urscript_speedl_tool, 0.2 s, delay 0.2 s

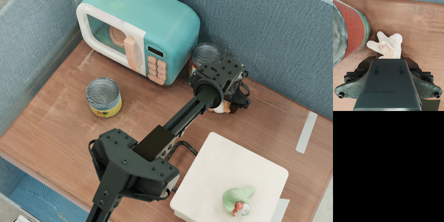R 111 744 379, 5 99 13, 90 1 -43, 41. Camera 765, 0 90 44, 100 0 0

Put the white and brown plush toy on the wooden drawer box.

speedl(in_tool([0.000, -0.003, -0.004, 0.00, 0.01, 0.01]), a=5)
rq_move(100)
